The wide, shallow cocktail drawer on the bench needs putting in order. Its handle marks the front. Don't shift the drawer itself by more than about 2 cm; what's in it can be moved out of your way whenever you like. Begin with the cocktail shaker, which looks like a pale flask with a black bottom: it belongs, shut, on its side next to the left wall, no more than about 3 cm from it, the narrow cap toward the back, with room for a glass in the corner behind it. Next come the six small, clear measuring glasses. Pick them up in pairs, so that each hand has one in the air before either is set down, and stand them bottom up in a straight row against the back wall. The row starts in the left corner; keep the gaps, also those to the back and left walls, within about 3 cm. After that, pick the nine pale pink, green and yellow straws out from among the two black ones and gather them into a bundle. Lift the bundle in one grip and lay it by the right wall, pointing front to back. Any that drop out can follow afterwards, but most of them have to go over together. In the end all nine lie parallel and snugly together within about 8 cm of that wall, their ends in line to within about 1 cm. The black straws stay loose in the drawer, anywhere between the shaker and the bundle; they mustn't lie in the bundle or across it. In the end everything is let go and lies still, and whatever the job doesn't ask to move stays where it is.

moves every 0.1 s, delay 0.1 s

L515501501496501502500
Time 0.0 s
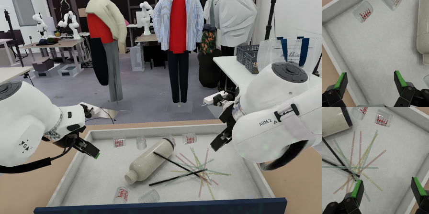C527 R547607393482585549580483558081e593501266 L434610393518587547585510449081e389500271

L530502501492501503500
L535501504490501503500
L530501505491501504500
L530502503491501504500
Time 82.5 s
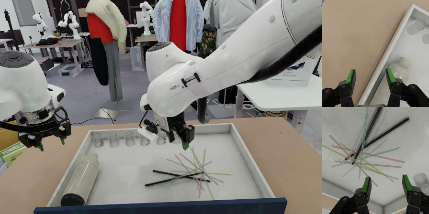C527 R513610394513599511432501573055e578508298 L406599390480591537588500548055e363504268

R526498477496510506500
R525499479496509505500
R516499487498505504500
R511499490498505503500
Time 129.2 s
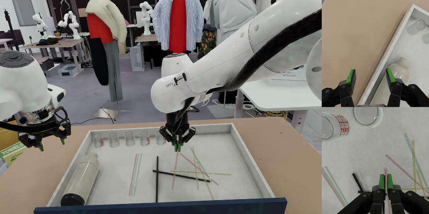C527 R507624407500600498599500485003e568518312 L406599390480591537588500548055e363504268

R464502505500496500497
R465503505500495500497
R465502506499495499497
R465502506500496500497
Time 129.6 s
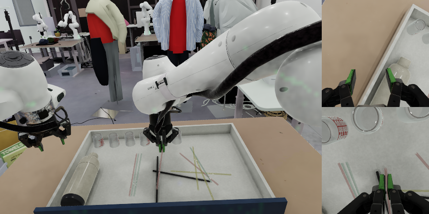C527 R492625409500600499600500492003e561525317 L406599390480591537588500548055e363504268

R466501505500496500497
R469501504500496500497
R479501503
R484504503500498500497
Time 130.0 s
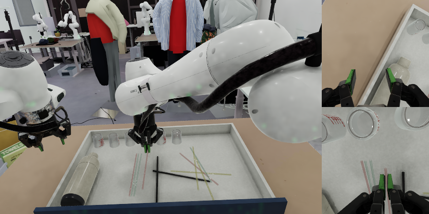C527 R480626410500600498600500497003e555532321 L406599390480591537588500548055e363504268

R487506502
R485507501500498500497
R489505502
R495505502
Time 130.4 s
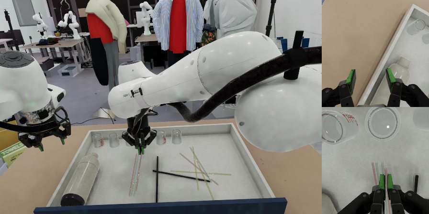C527 R475628411500600498600500499003e552536323 L406599390480591537588500548055e363504268

R499505501
R500507500
R499508500
R500505500
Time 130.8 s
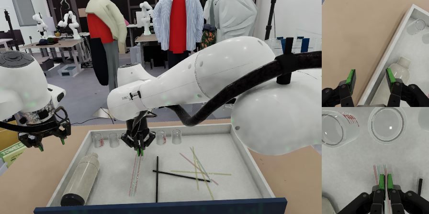C527 R475631411500600498600500499003e551538323 L406599390480591537588500548055e363504268

R500504500
R500503500
R500503500500499500514
R500502501500499500511
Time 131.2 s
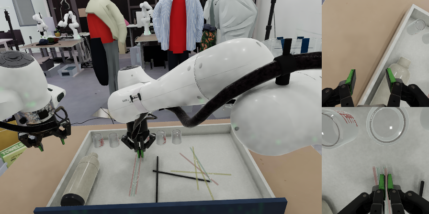C527 R475632411500600498600500499004e551538324 L406599390480591537588500548055e363504268

R499500501500499500509
hold
hold
hold
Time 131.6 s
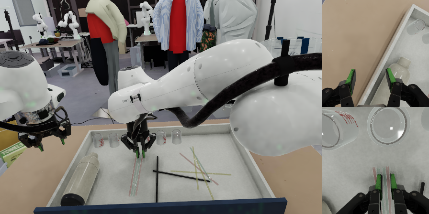C527 R475632411500600498600500499014e551538324 L406599390480591537588500548055e363504268

hold
hold
R502488499
R503477498
R515479488
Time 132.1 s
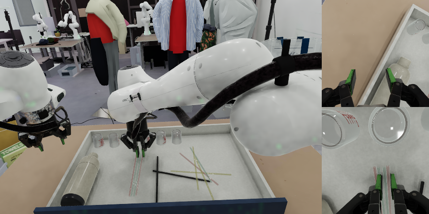C527 R475628411500600498600500500014e552536322 L406599390480591537588500548055e363504268

R525491479500498500500
R531502475
R518500485
R517498485500499501500
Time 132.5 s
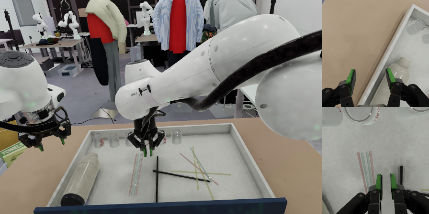C527 R485626404500600498600500501014e558526316 L406599390480591537588500548055e363504268

R521500482500498500500
R531501475500498500500
R521498482
R520499483500498501500
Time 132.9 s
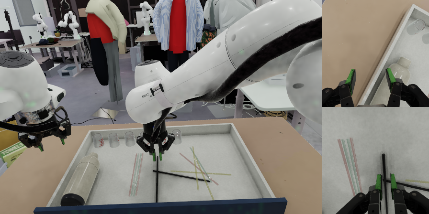C527 R494625396501600498600499504014e564518310 L406599390480591537588500548055e363504268

R523501481
R531500475501498501500
R521498482
R519500483500498501500
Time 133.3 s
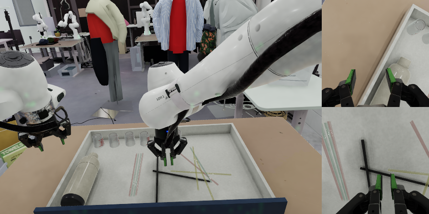C527 R503625389500600499600500507014e570512303 L406599390480591537588500548055e363504268

R523502482
R531500476500498501500
R521498481
R519499482501499500500
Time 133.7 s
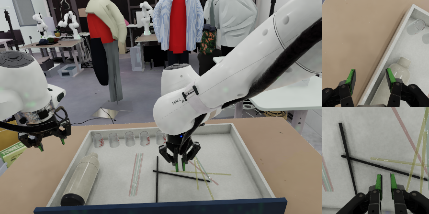C527 R513625381500600499600500509014e576507295 L406599390480591537588500548055e363504268

R523501482500498500500
R529500478
R522498482
R516500485501499501500
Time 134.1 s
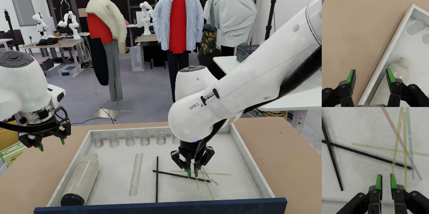C527 R522625374500600499599500511014e581504288 L406599390480591537588500548055e363504268

R514501488500498500500
R515500488
R512499490
R509500492
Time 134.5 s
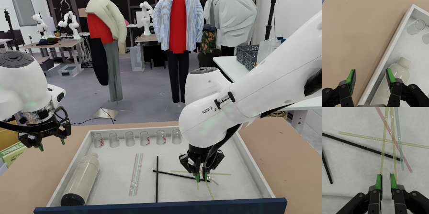C527 R527625370501600499599499513014e584503283 L406599390480591537588500548055e363504268

R508501493500499501500
R507500494
R507500494
R506500495
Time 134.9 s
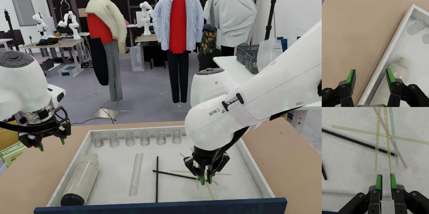C527 R530625368500600499599500514014e586502280 L406599390480591537588500548055e363504268

R506500495
R505500496
R503500497
hold
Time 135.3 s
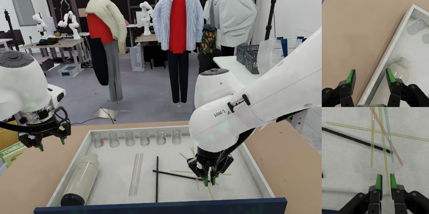C527 R532625366500600499599500514014e587502279 L406599390480591537588500548055e363504268

hold
hold
hold
R501509499501499500500
R501518500
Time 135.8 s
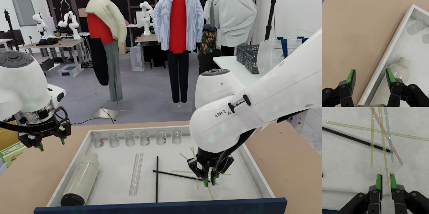C527 R532625366500600499599500514014e587502279 L406599390480591537588500548055e363504268

R501520501
R500516502
R500508502
R500508500
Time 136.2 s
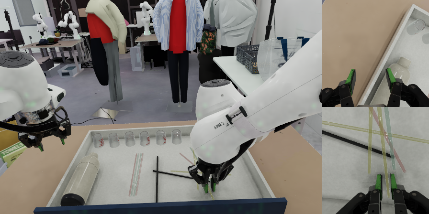C527 R532632366500600499599500515014e585502282 L406599390480591537588500548055e363504268

R501506501500499500486
R501503501500499500486
R501500501500500500489
hold
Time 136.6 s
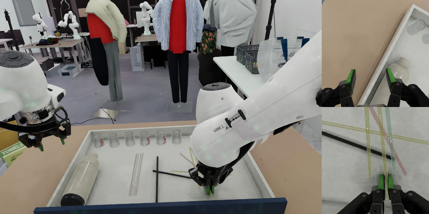C527 R532633366500600499599500515004e585502282 L406599390480591537588500548055e363504268

R500495500
R500489500
R500478500
R500471499
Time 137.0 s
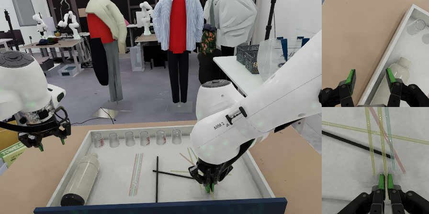C527 R532629367500600500599500515004e586502281 L406599390480591537588500548055e363504268

R500481499
R501494499
R501504500
R500502501
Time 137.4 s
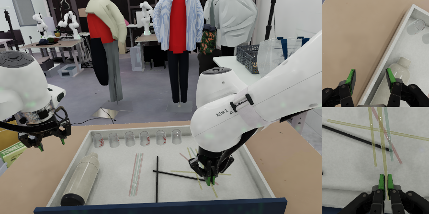C527 R532624366500600499599500515004e588502277 L406599390480591537588500548055e363504268

hold
hold
R485500504
R470500507499501500496
R461501508498502499496
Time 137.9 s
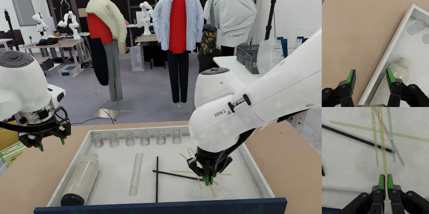C527 R526624367499600499599501515004e585502280 L406599390480591537588500548055e363504268

R464502508498503499496
R466500509
R466499508499502499496
R465500507498502499496
